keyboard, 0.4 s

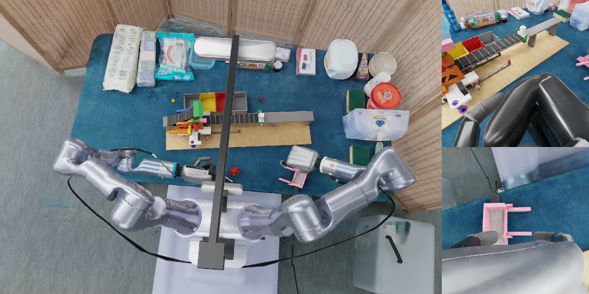R 286 1204 277, -6 97 -23, -93 3 36, 53, tips -14 92 128, -23 140 135, -28 81 85, -45 82 78, -63 85 73. L -27 1140 285, 51 56 66, 80 -2 -60, 29, tips -4 92 121, 14 122 147, 16 84 79, 34 89 74, 51 87 66. Camera 1304, 0 96 29, 100 0 0

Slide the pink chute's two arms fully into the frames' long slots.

R> d28 f15 s14 i1 q1 z7 L> z5
